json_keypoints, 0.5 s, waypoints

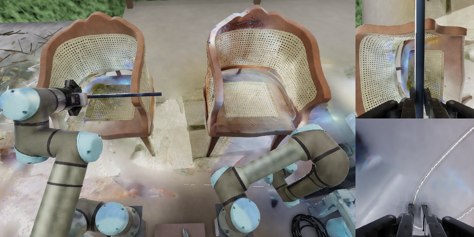R 279 -663 13, -1 0 -100, 77 64 -1, 13. L 397 370 850, 70 0 -71, -71 0 -70, 15. Camera -112 -14 1409, 57 1 -82, -2 -100 -2
{"right": {"points": [279.3, -662.9, 132.9, 265.7, -673.9, 13.0, 291.6, -652.6, 12.8]}, "left": {"points": [312.5, 369.8, 935.0, 384.3, 370.1, 837.2, 409.5, 370.2, 862.2]}}

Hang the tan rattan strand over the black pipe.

{"right": {"points": [278.3, -659.0, 134.0, 270.2, -665.3, 14.0, 285.7, -652.6, 13.9]}, "left": {"points": [312.4, 369.8, 935.2, 389.9, 370.1, 843.1, 404.1, 370.2, 857.2]}}
